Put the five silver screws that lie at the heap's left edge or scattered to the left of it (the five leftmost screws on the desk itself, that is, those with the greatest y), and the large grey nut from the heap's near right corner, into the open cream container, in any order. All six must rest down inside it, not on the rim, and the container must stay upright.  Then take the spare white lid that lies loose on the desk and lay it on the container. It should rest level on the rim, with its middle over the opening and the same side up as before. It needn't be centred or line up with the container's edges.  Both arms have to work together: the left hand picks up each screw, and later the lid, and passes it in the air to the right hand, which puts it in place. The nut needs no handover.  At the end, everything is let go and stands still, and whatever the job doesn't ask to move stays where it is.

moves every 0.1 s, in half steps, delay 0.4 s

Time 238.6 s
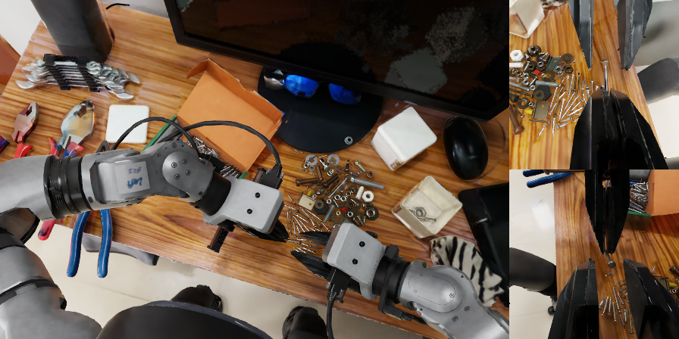C574 R513645262422550537543501590021e572607207 L510648263574557463457498410002e432614268

R501502502498500501492
R501502502500500500482
R501502502500502500485
hold
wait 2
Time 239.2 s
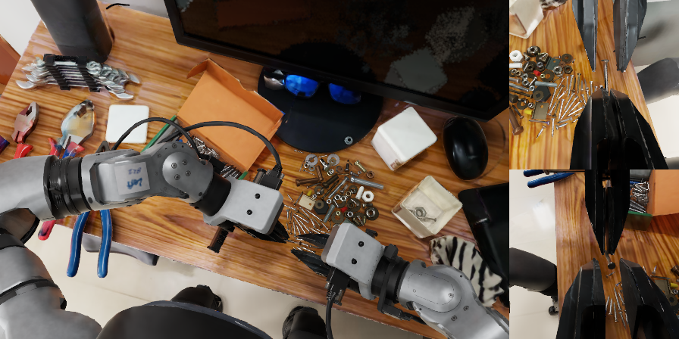C574 R513645262421550537543501590010e572607207 L510648263574557463456498410002e432614268

L500500500500500500514
L500500500500500500512
L500500500500500500507
hold
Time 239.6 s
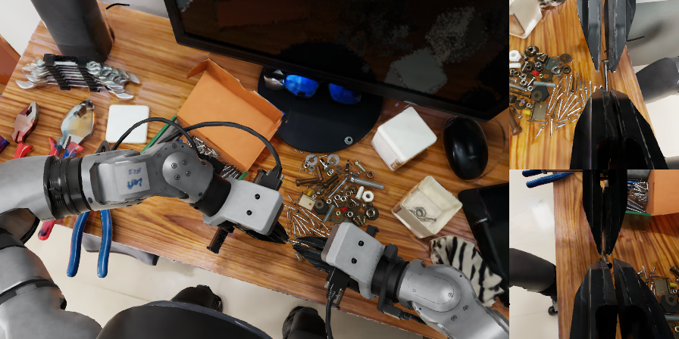C574 R513645262422550537543501590005e572607207 L510648263574557463456498410002e432614268

hold
hold
R521490493499498498496 L488504508505510503500
R540480487496500495496 L478508517511518507500
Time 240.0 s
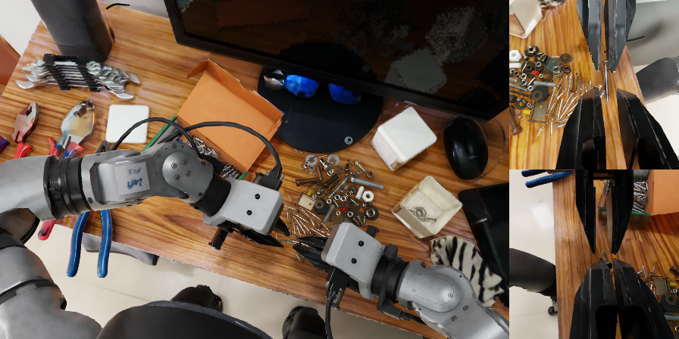C574 R513646262422550537544501590005e572607206 L510648263574557463456498410012e432614268

R567478506492500482496 L482516522519532513500
R577478526489500472496 L492522521524540518500
R589488537484502463496 L499526517526544521500
R597498535479504460496 L497528518526544523500
R601502535479504458496 L497530516526544523500
R605506534478506457496 L497530516527546521500
